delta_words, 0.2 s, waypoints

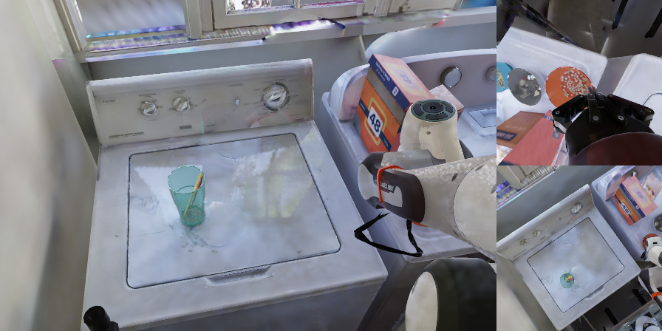R 386 734 541, 22 97 9, -86 24 -45, 4. Camera 804, 0 73 68, 100 0 0

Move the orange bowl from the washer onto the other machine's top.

R right 10 down 15 away 13 tipaway 2 cw 2 tipright 1 close 4
